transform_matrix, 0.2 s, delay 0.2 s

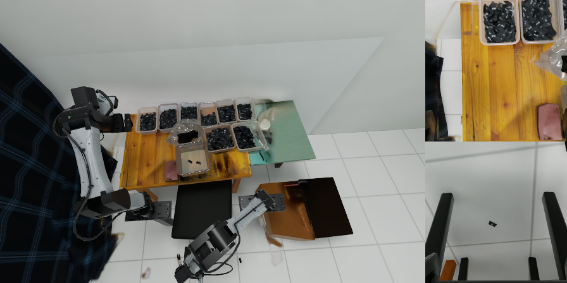R -183 48 265, 21 -1 -98, 11 99 1, 97. L 275 316 799, 51 3 -86, 2 -100 -3, 98. Camera -178 -47 1428, 49 -1 -87, -6 -100 -2
right matrix: -0.972 0.110 0.206 -0.183 0.110 0.994 -0.011 0.048 -0.206 0.012 -0.978 0.265; gripper: 0.097
left matrix: 0.860 0.017 0.509 0.275 0.001 -1.000 0.031 0.316 0.510 -0.026 -0.860 0.799; gripper: 0.098

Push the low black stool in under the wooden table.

right matrix: -0.968 0.102 0.230 -0.177 0.098 0.995 -0.027 0.042 -0.232 -0.004 -0.973 0.262; gripper: 0.098
left matrix: 0.860 0.017 0.510 0.275 0.001 -1.000 0.031 0.316 0.510 -0.026 -0.860 0.799
